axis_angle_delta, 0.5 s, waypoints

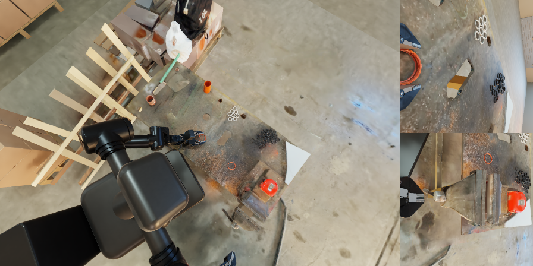R 127 -414 235, 56 19 -80, 32 -95 0, 0. L 324 136 17, 82 -29 -50, -34 -94 0, 49. Camera 205 -24 1034, 12 19 -98, 85 -52 0

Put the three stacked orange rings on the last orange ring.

right position: 0.0 0.0 0.0
left position: -0.1 0.0 0.0; gripper: 0.4
